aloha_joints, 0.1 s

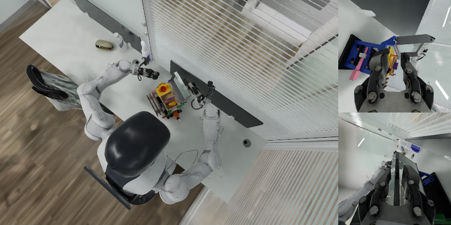R joints -23 -66 22 -61 41 -18 36, 567 57 300, 29 96 -3, 35 -13 -93, 25. L joints 56 -30 -51 -72 -55 -7 -52, 504 309 212, 54 -78 -31, 19 -24 95, 24. Camera 139 -96 1312, 17 13 -98, 63 -77 1
[0.974, -0.521, -0.882, -1.252, -0.954, -0.119, -0.912, 0.20, -0.408, -1.159, 0.389, -1.067, 0.717, -0.315, 0.634, 0.21]

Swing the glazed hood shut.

[0.974, -0.521, -0.882, -1.252, -0.954, -0.119, -0.912, 0.20, -0.401, -1.179, 0.384, -1.047, 0.710, -0.317, 0.636, 0.17]
